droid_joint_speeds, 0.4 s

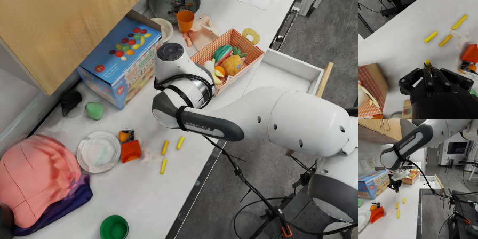R joints 28 40 -18 -82 14 121 16, 704 176 58, 1 1 -100, 17 99 2, 12. Camera 348 439 906, 34 -29 -89, -65 -76 0

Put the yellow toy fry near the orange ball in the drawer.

[-0.08, -0.39, -0.03, -0.38, -0.11, 0.02, -0.32, 1.00]
